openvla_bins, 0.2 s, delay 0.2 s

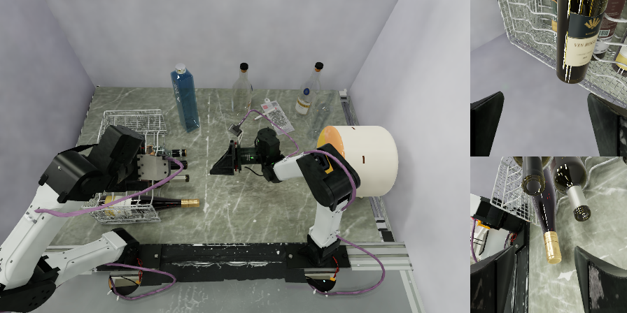R -69 38 919, -100 4 2, 2 -17 99, 60. L -304 5 729, -6 -18 98, 1 98 18, 87. Camera 931, 4 -52 -85

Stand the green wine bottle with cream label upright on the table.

122 130 129 127 127 128 179 128 128 128 128 128 128 255
